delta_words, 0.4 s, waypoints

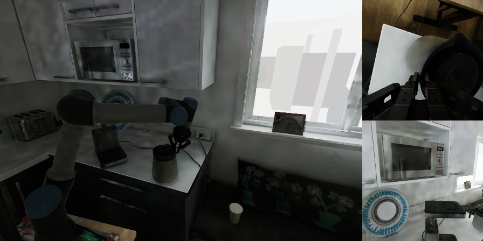R -31 495 865, -27 96 2, -96 -27 9, 9. Camera 868, 0 35 94, 100 1 0

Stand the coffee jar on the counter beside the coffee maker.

R left 136 up 63 near 12 tipaway 1 ccw 18 tipright 1 close 9
